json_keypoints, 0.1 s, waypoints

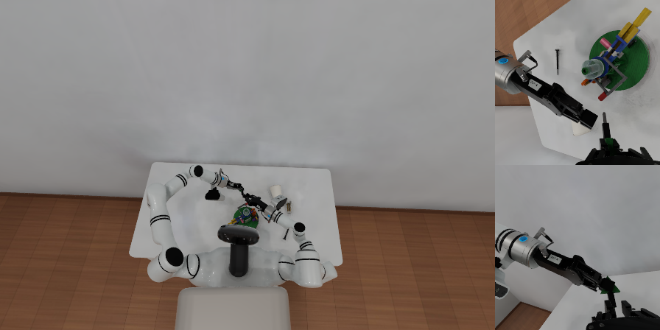R 399 -26 210, 62 76 -21, 57 -61 -55, 18. L 434 5 220, 11 -63 -77, 24 77 -59, 9. Camera -149 -22 1473, 50 0 -86, 1 -100 1
{"right": {"points": [324.4, -117.1, 234.4, 387.7, -14.4, 220.2, 409.4, -37.7, 199.4]}, "left": {"points": [420.9, 80.5, 312.1, 437.4, 16.2, 211.1, 430.5, -5.8, 228.0]}}

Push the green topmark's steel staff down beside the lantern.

{"right": {"points": [319.3, -129.8, 239.1, 376.8, -23.5, 221.5, 403.7, -51.2, 199.0]}, "left": {"points": [422.2, 81.0, 311.7, 436.1, 12.9, 213.4, 431.3, -2.4, 225.3]}}
